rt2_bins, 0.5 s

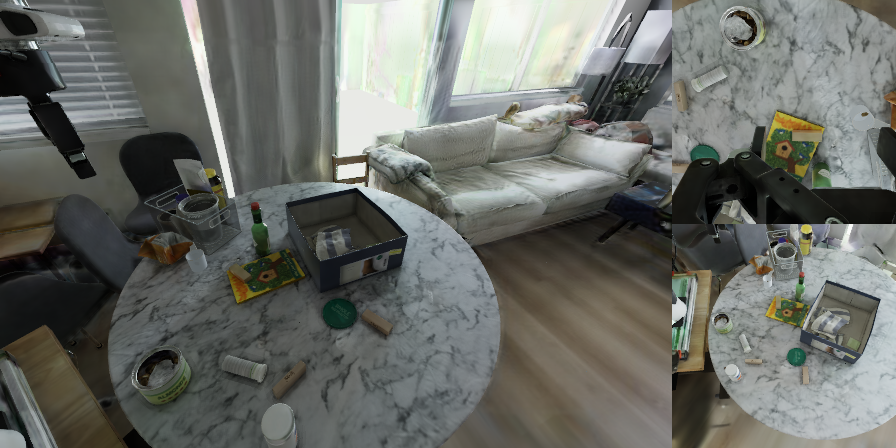R 328 47 390, 1 -13 -99, 13 98 -13, 82. Camera 229 -515 583, 67 46 -59, 58 -82 2

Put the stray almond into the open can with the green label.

0 116 48 58 137 129 86 68
